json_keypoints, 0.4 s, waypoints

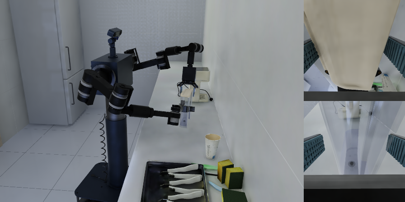R 547 62 143, 4 94 -34, 100 -4 0, 84. L 552 118 216, -2 -26 -96, 100 -4 -1, 82. Base. Camera 759 -1738 852, -23 91 -34, 97 24 0
{"right": {"points": [542.0, -50.9, 183.4, 494.9, 64.2, 142.8, 599.2, 59.8, 143.3]}, "left": {"points": [555.0, 149.3, 331.4, 603.3, 115.7, 214.9, 501.0, 119.4, 216.4]}, "base": [0.0, 0.0, 0.000]}

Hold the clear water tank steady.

{"right": {"points": [542.3, -47.7, 182.3, 495.3, 67.5, 141.7, 599.6, 62.8, 142.1]}, "left": {"points": [555.0, 149.1, 330.8, 604.3, 115.5, 214.3, 500.1, 119.4, 215.8]}, "base": [0.0, 0.0, -0.001]}
